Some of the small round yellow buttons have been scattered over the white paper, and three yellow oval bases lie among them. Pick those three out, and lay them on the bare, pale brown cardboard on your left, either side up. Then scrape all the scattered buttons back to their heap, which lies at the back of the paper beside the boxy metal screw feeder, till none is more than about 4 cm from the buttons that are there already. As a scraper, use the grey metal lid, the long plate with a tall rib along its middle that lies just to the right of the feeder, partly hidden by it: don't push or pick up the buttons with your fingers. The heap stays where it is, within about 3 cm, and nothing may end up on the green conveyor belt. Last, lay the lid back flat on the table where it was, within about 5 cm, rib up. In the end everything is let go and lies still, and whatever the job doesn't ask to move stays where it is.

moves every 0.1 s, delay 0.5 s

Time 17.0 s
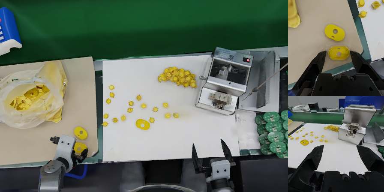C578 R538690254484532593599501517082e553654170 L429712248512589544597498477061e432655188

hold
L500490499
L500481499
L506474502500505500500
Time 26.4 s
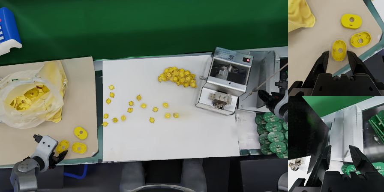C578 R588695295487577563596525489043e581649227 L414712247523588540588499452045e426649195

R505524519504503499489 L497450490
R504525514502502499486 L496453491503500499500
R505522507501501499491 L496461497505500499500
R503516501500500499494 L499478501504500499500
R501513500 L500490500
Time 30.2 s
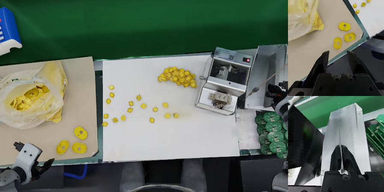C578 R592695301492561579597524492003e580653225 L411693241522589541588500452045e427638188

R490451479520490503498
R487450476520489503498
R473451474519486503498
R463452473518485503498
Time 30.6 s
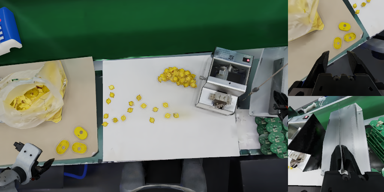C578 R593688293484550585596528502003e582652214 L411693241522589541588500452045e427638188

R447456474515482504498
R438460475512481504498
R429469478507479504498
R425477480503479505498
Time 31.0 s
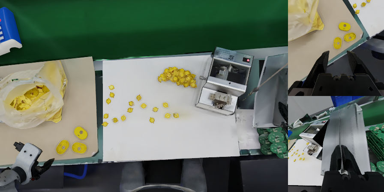C578 R590678282473537589594531516003e583649202 L411693241522589541588500452045e427638188

R423487483498479505498
R423494484495480506498
R423500487492479505498
R422504488490479505498
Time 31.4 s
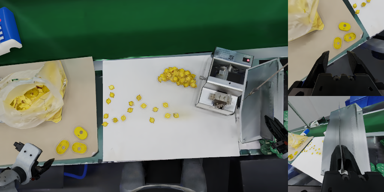C578 R573669271455526585587533536003e580646191 L411693241522589541588500452045e427638188

R425505489489480504498
R429506489488481504498
R434508488488482503498
R438510487487483502498
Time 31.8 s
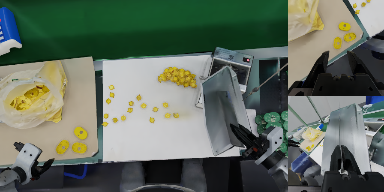C578 R547666265434527570574539555003e580644189 L411693241522589541588500452045e427638188

R438516482486483499498
R437519478486482496498
R437529470486481492498
R439535468487481489498
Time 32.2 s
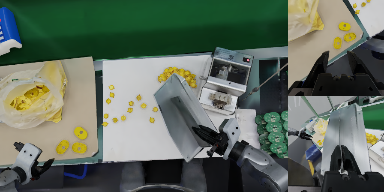C578 R521668263419532549559544568003e583646204 L411693241522589541588500452045e427638188

R443540462489481486498
R448542458490481485498
R459541455491483485498
R466537455492484486498
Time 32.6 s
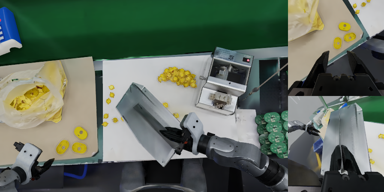C578 R498670260412538528545549574003e578655226 L411693241522589541588500452045e427638188

R477527465495488489498
R483518473496490493498
R491508485497495497498
R493499491498497501498e492505497
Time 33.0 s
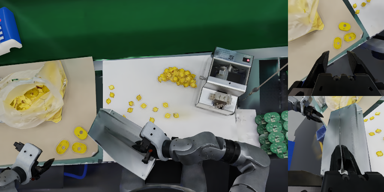C578 R478684247416554504536551578003e561665241 L411693241522589541588500452045e427638188

R495495496499498502498
R495492496499498504498
R495492498499499504498
R495491497499499504498
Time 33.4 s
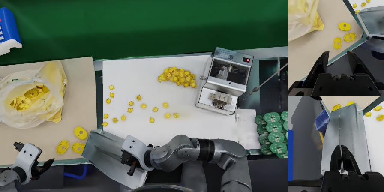C578 R471694237425566490533550580003e549668244 L411693241522589541588500452045e427638188

R495492496499499503498
R497494496
R498497497
hold
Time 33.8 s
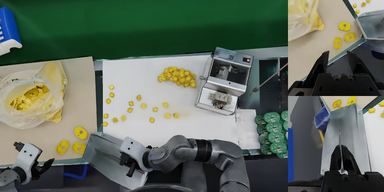C578 R471695236427567489533549580003e547669243 L411693241522589541588500452045e427638188

hold
hold
Re504490510
Re506480519
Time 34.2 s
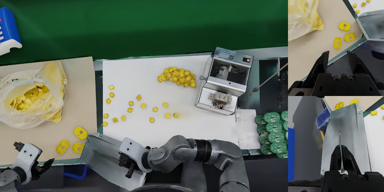C578 R470694235425565488531551580003e547669244 L411693241522589541588500452045e427638188

hold
R500501496
hold
R501500504
R501500504
R501500502
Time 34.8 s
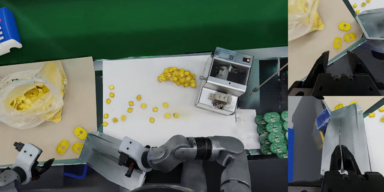C578 R470693235425565489531550581003e548666247 L411693241522589541588500452045e427638188

hold
hold
hold
R499506501500501500498
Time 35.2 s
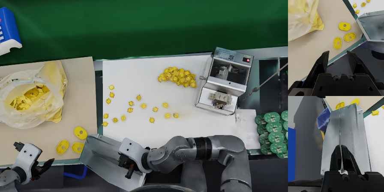C578 R470693235425565487531551580003e548665247 L411693241522589541588500452045e427638188

R497512502500502501498
R497517503501503501498
R497518504502504500498
R498516502
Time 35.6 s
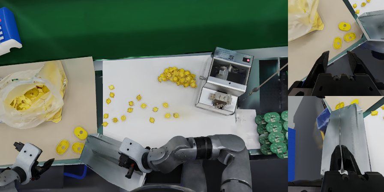C578 R470693235425565488531551580003e548665248 L411693241522589541588500452045e427638188

R498514502
R497510503500502500498
R494506504500505500498
R490503507500508500498e492510490
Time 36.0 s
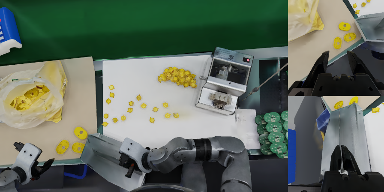C578 R469697235424564489533552579003e549666246 L411693241522589541588500452045e427638188

R489503510501511499498
R486503517501514499498
R485504521502517498498
R482504528501519499498
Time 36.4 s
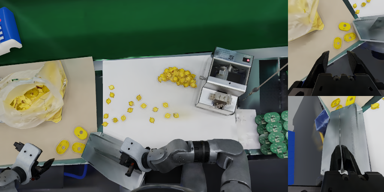C578 R469701235424564491534552578003e548668244 L411693241522589541588500452045e427638188

R482504531501519498498
R483504535501517498498
R485504535501516498498
R488504537502514498498
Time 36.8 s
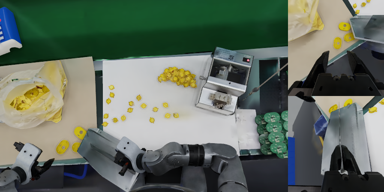C578 R464701237423563499543553573003e544671241 L411693241522589541588500452045e427638188

R490505538501512498498
R494504540501510498498
R497504540501510498498
R502504539501509498498
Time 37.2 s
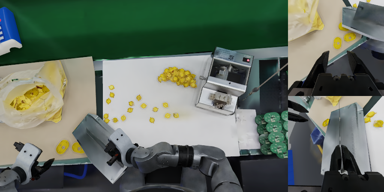C578 R456701246424563514556553563003e537673240 L411693241522589541588500452045e427638188

R505504538501508498498
R510505536502508496498
R513507533504509495498
R515508528505509492498
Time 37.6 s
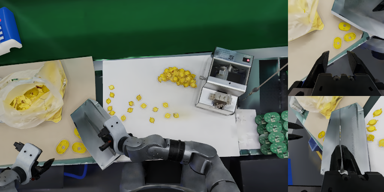C578 R451701258427564524564553556003e531670242 L411693241522589541588500452045e427638188

R517509528506511490498
R521511527507513488498
R522511524507514488498
R525509523505514490498
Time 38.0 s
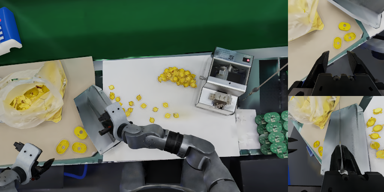C578 R452701270429564530569552551003e529667245 L411693241522589541588500452045e427638188

R525507521502514493498
R526505519501515495498
R528505521501517496498
R527505519501517496498
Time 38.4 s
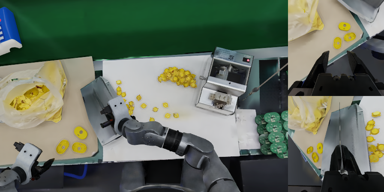C578 R455702277438567540577545545003e528667246 L411693241522589541588500452045e427638188

R528505519502518495498
R529505520502518495498
R529505520501518495498
R529505519501518496498
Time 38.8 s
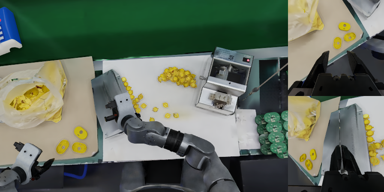C578 R460703282447568550585541534003e529668245 L411693241522589541588500452045e427638188

R529505519501519496498
R530505517501517495498
R532506516500514495498
R529505503501497495498
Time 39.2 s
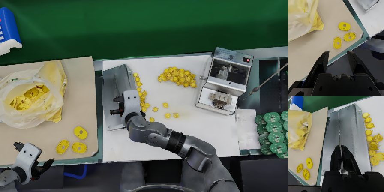C578 R467703287457569559590541518003e530669243 L411693241522589541588500452045e427638188

R528505492501483495498
R523505482500470495498
R512504475499465497498
R512504477499463498498
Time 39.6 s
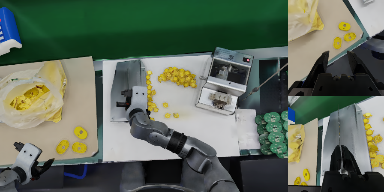C578 R473703293469569566591541501003e532670243 L411693241522589541588500452045e427638188

R513504481499463498498
R517504487499465497498
R520505493499469497498
R517504497499472498498
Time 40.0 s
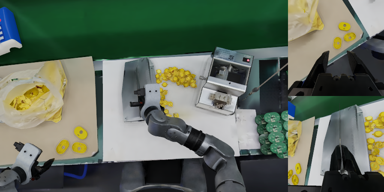C578 R483703293459568561591538518003e543669244 L411693241522589541588500452045e427638188

R514504498499475499498
R515504504500481498498
R517505508501486497498
R518506514502495496498
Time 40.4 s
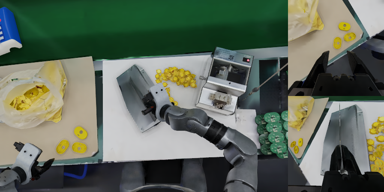C578 R488703287438568538575538554003e554662248 L411693241522589541588500452045e427638188

R518506517502500495498
R514499512503504494498
R509492505503505494498
R507482492502500496498
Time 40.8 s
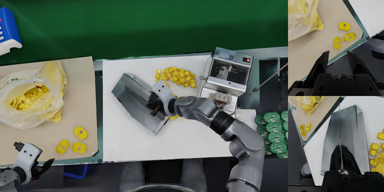C578 R490702284426566514552542574003e556656252 L411693241522589541588500452045e427638188

R503473483500495500498
R513479470501483501498
R524487459501474500498
R533495446502465500498
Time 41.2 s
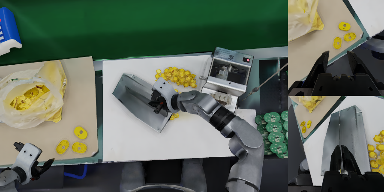C578 R492703286428568512550539577003e556653253 L411693241522589541588500452045e427638188

R536499439502461500498
R535499439501461500498
R533499443502463500498
R527500458502472500498
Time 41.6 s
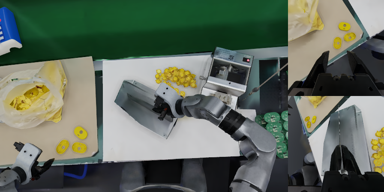C578 R496697278428569504542539582003e562650251 L411693241522589541588500452045e427638188

R521501469501480500498
R511501486501490500498
R507502496501497499498
R504502502
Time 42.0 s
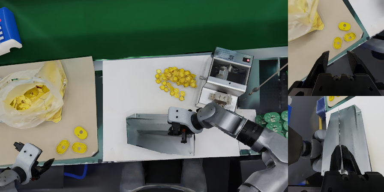C578 R509695257433568472501539592003e571644246 L411693241522589541588500452045e427638188

R504502503
R504502503
R503502504
R503502503
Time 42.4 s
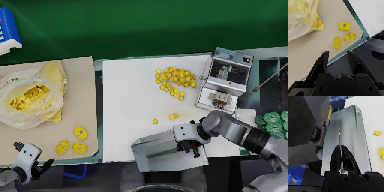C578 R515695246440568457479539590003e575642243 L411693241522589541588500452045e427638188

R502502503
R501501502
hold
hold
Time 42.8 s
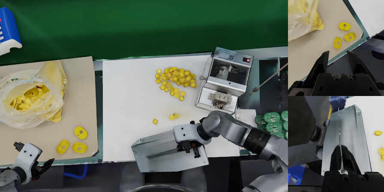C578 R515695246441568457479538590003e575642242 L411693241522589541588500452045e427638188

hold
hold
R496505499499501501498
R493511497499502502498
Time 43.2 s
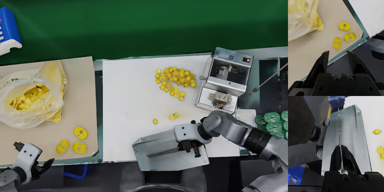C578 R516695246441569458480538590003e575642242 L411693241522589541588500452045e427638188

R491515496499503503498
R490515496499503503498
R493514498
R496513500
R499509503
R498504505
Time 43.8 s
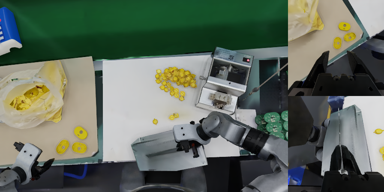C578 R515698246439568458482539590003e574644242 L411693241522589541588500452045e427638188

R497503510
R496503514501501500498
R493503521502503500498
R490504527504506500498
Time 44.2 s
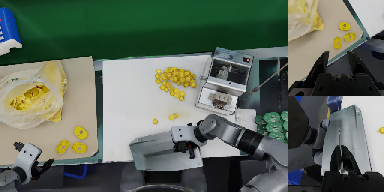C578 R513702245437566459483540590003e573647242 L411693241522589541588500452045e427638188

R488505534506509499497
R487507540507512499498
R500500500500500500498
R500500500500500500498
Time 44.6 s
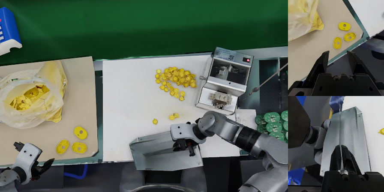C578 R512702246437563454480544588004e572648244 L411693241522589541588500452045e427638188

R509499489
R501500490
R500500492
R499500496
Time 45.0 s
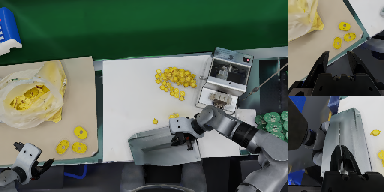C578 R510702251435563457483544588003e570649245 L411693241522589541588500452045e427638188

R499500496
R499495494
R499489492
R494483486501501501498
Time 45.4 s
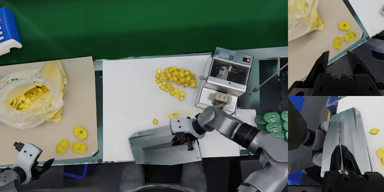C578 R511702250435564458485543589003e570649245 L411693241522589541588500452045e427638188

R488478483502502503498
R486480483503502504498
R488484486502501504498
R492491492
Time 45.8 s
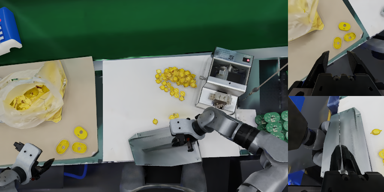C578 R512702249436564457484543589003e571648244 L411693241522589541588500452045e427638188

R496495496
R498498499
R498498500
R498498500
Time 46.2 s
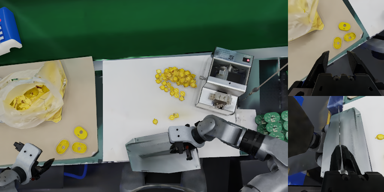C578 R509696244434564460485541590003e574645243 L411693241522589541588500452045e427638188

R498498500
R499498500
hold
hold
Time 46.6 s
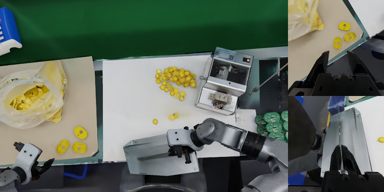C578 R508695242434564461485540590003e574645242 L411693241522589541588500452045e427638188

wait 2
R501506502
R501512505501501500498
R503517508
R504518508
R503517505
R502516502
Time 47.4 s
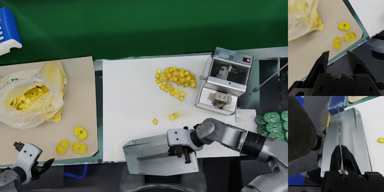C578 R508694242433563461485540590003e574645242 L411693241522589541588500452045e427638188

R501511504
R501506507
R500503511
R500503515501501499498
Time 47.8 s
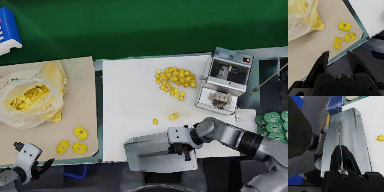C578 R508699244432563462486540591003e573647242 L411693241522589541588500452045e427638188

R499502520
R498502523501503499498
R498502529502506499498
R498501529501508499498
